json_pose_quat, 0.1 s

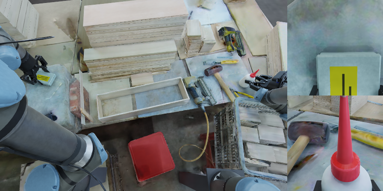R 617 -621 91, 65 57 -50, 66 -75 -1, 54. L 455 564 285, 0 0 -100, 98 -19 0, 67. Camera 72 4 938, 42 5 -90, 6 -100 -3
{"right": {"position": [0.617, -0.621, 0.091], "rotation": [0.178, -0.812, -0.303, -0.466], "gripper": 0.054}, "left": {"position": [0.455, 0.564, 0.285], "rotation": [0.001, 0.773, 0.635, -0.002], "gripper": 0.067}}

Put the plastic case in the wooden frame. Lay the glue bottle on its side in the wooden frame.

{"right": {"position": [0.618, -0.621, 0.109], "rotation": [0.176, -0.812, -0.307, -0.465], "gripper": 0.014}, "left": {"position": [0.455, 0.565, 0.289], "rotation": [0.002, 0.773, 0.635, -0.001], "gripper": 0.027}}
